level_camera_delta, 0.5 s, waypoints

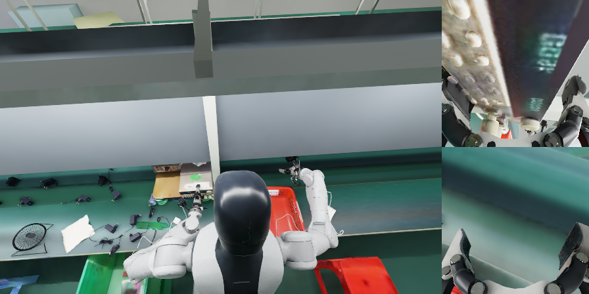R 445 1100 673, -36 60 72, 90 2 43, 120. L -175 1113 508, 6 13 99, 1 -99 13, 118. Camera 1258, -2 79 62, 100 3 0

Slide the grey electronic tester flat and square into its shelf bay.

L499478494505499499497
